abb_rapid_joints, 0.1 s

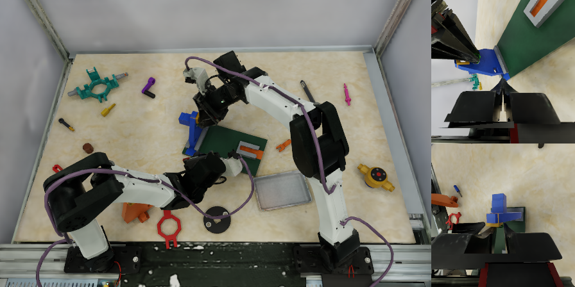R joints 33 124 103 -37 -36 -20, 380 41 104, 3 73 -68, 90 -32 -31, 17. L joints -60 100 40 20 -42 34, 293 52 58, 86 -17 -48, -51 -36 -78, 0. Camera -167 -35 953, 49 4 -87, 1 -100 -4
T_ROB_R: MoveAbsJ [32.9,123.9,102.9,-37.0,-35.9,-20.5], vmax, fine, tool0;
T_ROB_R: g_MoveTo 16.7;
T_ROB_L: MoveAbsJ [-59.9,99.5,39.7,19.7,-41.7,34.4], vmax, fine, tool0;
T_ROB_L: g_MoveTo 0.0;

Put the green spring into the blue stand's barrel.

T_ROB_R: g_MoveTo 28.9;
